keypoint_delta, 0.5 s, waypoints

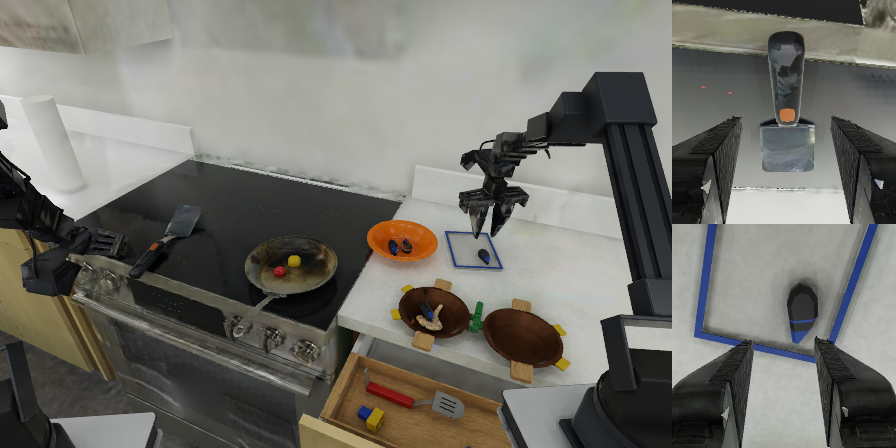R 343 517 759, -2 100 6, 98 0 19, 36. L -458 509 672, 11 81 57, -98 -1 21, 53. Camera 596, 0 54 84, 100 0 0

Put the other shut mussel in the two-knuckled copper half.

R510494509504499506495499504 L500500500496500501504500499
